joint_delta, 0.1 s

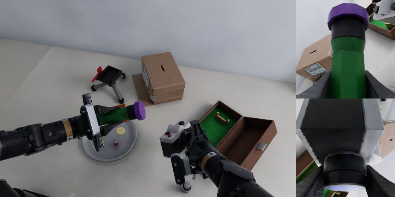R joints 29 74 -30 -65 5 -25, 280 -119 150, 67 38 -64, 52 38 77, 46. L joints -23 74 -20 39 -33 12, 283 107 184, 70 -63 -34, -68 -42 -60, 36. Camera 1 -67 688, 58 15 -80, 25 -97 0

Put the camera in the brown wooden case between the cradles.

R495515436622596296454 L500500500500500500464
